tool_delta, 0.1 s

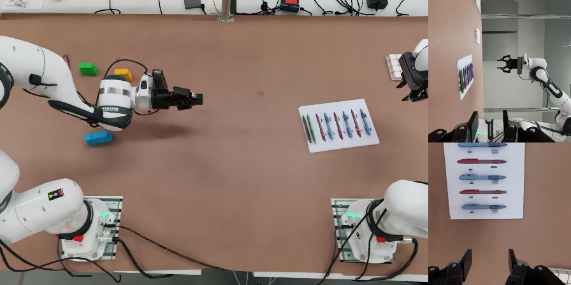R 706 838 478, 4 100 -1, -11 1 99, 53. L -50 843 450, 100 0 -1, 0 -100 0, 36. Camera 1038, 0 95 32, 100 0 0

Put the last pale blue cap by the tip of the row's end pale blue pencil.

R504497471499505498501 L500500500500500500501
